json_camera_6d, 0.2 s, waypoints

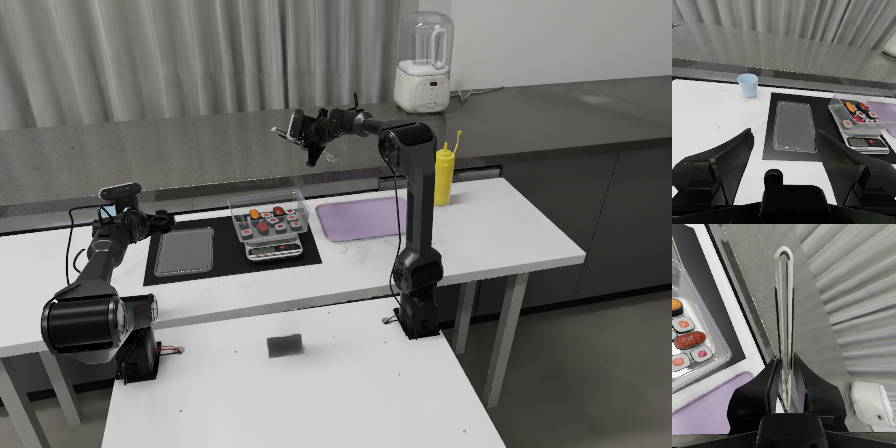R -84 -222 1416, -46 11 88, 19 -96 21, 16. L -430 4 1148, -15 -5 99, 98 -17 14, 76. Camera 785, 0 -85 -52
{"right": {"position": [-0.084, -0.222, 1.416], "rotation": [-0.868, -0.263, -0.420, 0.187, -0.959, 0.215], "gripper": 0.016}, "left": {"position": [-0.430, 0.004, 1.148], "rotation": [-0.166, -0.983, -0.073, 0.975, -0.175, 0.137], "gripper": 0.076}}

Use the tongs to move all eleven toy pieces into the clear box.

{"right": {"position": [-0.045, -0.172, 1.447], "rotation": [-0.949, -0.022, -0.316, -0.084, -0.944, 0.319], "gripper": 0.010}, "left": {"position": [-0.437, -0.019, 1.173], "rotation": [-0.168, -0.974, 0.151, 0.976, -0.144, 0.162], "gripper": 0.067}}
